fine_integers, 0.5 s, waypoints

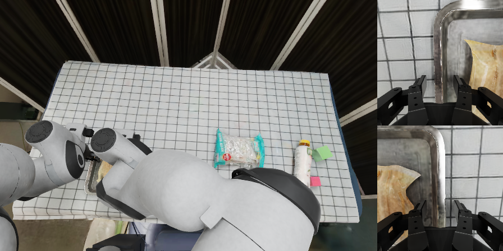R 366 201 33, 0 -1 -100, -5 -100 1, 43. L 382 373 32, 0 0 -100, -6 -100 0, 43. Camera 210 -6 865, 37 -2 -93, 2 -100 3
36564,20112,3338,31341,-780,59,4333,38189,37262,3180,31401,-937,-22,4337

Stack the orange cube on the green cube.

36459,19713,8537,31355,-820,-15,4472,38155,37486,7890,31417,-938,-36,4734
